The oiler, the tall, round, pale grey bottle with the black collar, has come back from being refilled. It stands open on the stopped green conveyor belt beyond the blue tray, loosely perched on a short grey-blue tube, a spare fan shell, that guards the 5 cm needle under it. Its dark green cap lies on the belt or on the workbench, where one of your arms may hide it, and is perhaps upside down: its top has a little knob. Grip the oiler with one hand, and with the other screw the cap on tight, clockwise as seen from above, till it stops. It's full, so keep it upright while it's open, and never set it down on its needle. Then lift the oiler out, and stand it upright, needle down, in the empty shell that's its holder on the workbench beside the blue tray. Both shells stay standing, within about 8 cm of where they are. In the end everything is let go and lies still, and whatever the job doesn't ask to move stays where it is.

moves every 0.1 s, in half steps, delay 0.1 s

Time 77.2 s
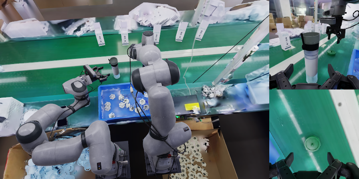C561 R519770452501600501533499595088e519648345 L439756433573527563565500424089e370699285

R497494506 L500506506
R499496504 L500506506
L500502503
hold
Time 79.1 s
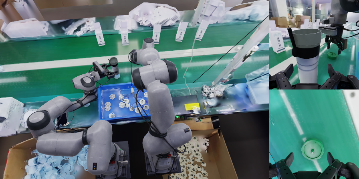C561 R519788451500600498532502595088e519656353 L454762444576526560562499421089e373705302

R500530511 L507512524501494501500e507500527
R501528510 L504510521501494501500e507496524
R501524510 L503508520501494501500
R501522507 L500506517500494503500
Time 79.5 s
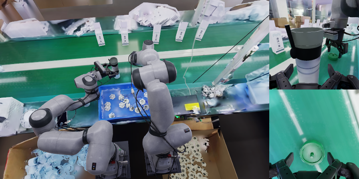C561 R519793452500600498532502595088e519659354 L456764447576524560562499422089e374706305

R501522507 L499504516499494504500
R501518507 L499504513499494504500
R501518507 L497504511500494506500
R501518504 L496504510501494504500
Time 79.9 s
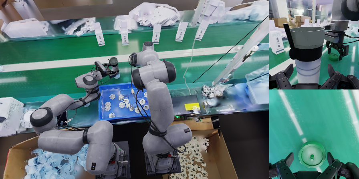C561 R519796451500600498532502595088e519661355 L456764448576525560562499422089e374706306

R500512506 L496502510500494503500
R501508507 L494502509500494503500e503486508
R501504507 L494502509500494503500e503486508
R501502507 L497500509
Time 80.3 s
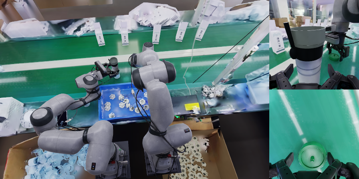C561 R519797451500600498532502595088e519661356 L456765448575524562564499423089e374706307

R501502507 L499496504
R501502507 L499496501
R501502504503500500460 L497496500499500501460
R501502501501500499460 L499498499499500501460
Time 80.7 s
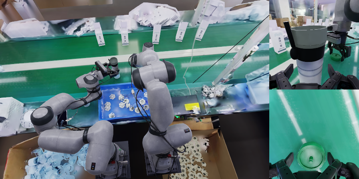C561 R519797452500600499532501595087e519662356 L456764449574525562565500424086e375705308

R501500499500500500460 L499498499499500501460
R500500497500500500460 L501500499500502500460
R500500497500500500460 L503500497500502500460
R500500497500500500460 L503502497500500500460
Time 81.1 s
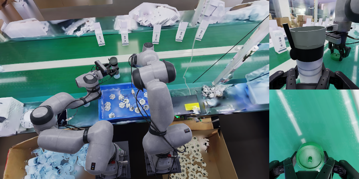C561 R520797452500600500532500595070e519662356 L456764449574526562564500424054e375704308

R500500497500500500460 L503502497500500500460
L503502497500500500460
L503502497500500500460
hold
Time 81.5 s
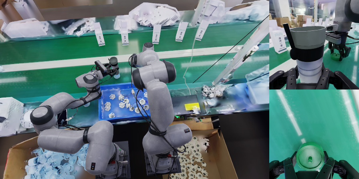C561 R519797452500600500532500595070e519661355 L456764449574526562564501424054e375704308

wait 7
R500488497
R500476497
R497442497500498500490
R493408496500496500490
R479378493499484499490
R466360483496476499490
R445362476496464499490
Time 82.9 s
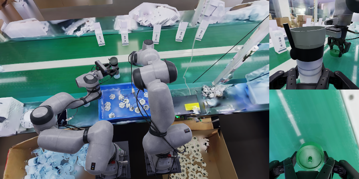C561 R517786454499600502527498596070e519656352 L456764449574526562564501424054e375704308

R431372471496454499490
R423382469496448496490
R423390469496446496490
R426394472494446494490
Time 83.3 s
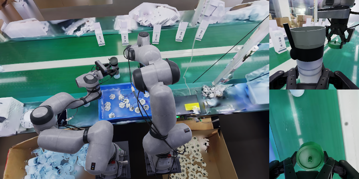C561 R505769453498600502503498600070e519648346 L456764449574526562564501424054e375704308

R429394475494446494490
R432392481497446494490
R432390486497446494490
R431390488497446494490
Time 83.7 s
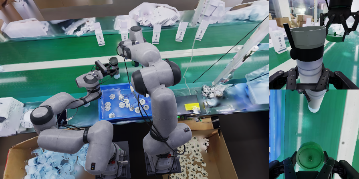C561 R494756450498600501478498597070e519644341 L456764449574526562564501424054e375704308

R429390489497446494490
R429392492499446493490
R429394492499446493490
R428410493499448493490
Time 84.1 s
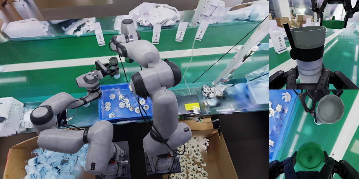C561 R479740448497600501448497585070e518641337 L456764449574526562564501424054e375704308

R426426495499450493490
R446450498497462492490
R442472499497464492490
R438488500496464493490
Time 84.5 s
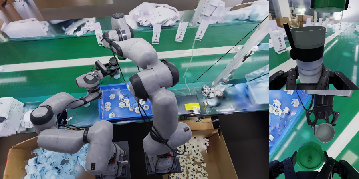C561 R469732446497600502431497572070e516640336 L456764449574526562564501424054e375704308

R439500505496466493490
R442510507499470493490
R451514510499476493490
R459514510499480493490
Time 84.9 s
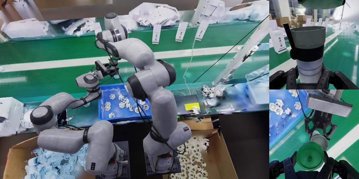C561 R459732444497600501420497559070e513642337 L456764449574526562564501424054e375704308

R468510513499484493490
R482506513499488493490
R489506514499492493490
R494508511499494493490
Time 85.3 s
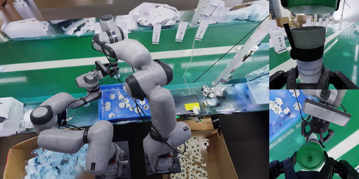C561 R453734444497600501415497552070e511645339 L456764449574526562564501424054e375704308

R494510511499496493490
R493512510499496493490
R494510511500498494490
R496510513500498494490
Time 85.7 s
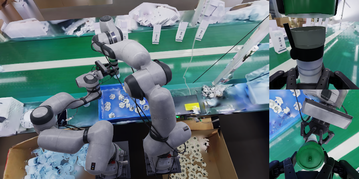C561 R452736444498600500413498550070e510646340 L456764449574526562564500424054e375704308

R500512514
R502508516
R500504517
R500500517
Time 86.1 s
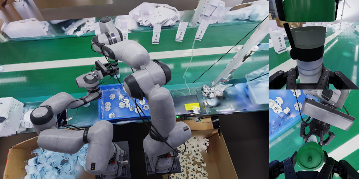C561 R452738443498600499413499549070e510646340 L456764449574526562564500424054e375704308

R500498517
R500498517
R500498517
R500500514
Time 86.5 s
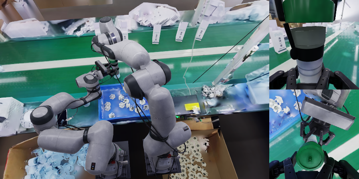C561 R452738444498600500413499549070e510647341 L456764449574526562564500424054e375704308

R501500507
R503500503
R504498499
R506498497
